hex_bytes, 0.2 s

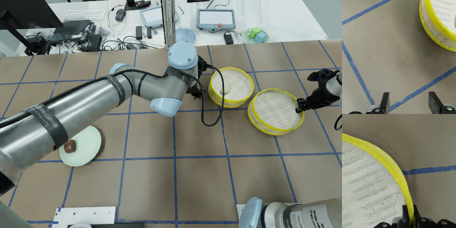R 575 631 294, -1 100 -1, 100 1 -4, 9. L 61 572 356, 14 97 21, 88 -3 -47, 56. Camera 693, -4 91 41, 100 5 0

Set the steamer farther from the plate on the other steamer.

8367B35CD800800800FF561B5E379782C7B16FE5CC
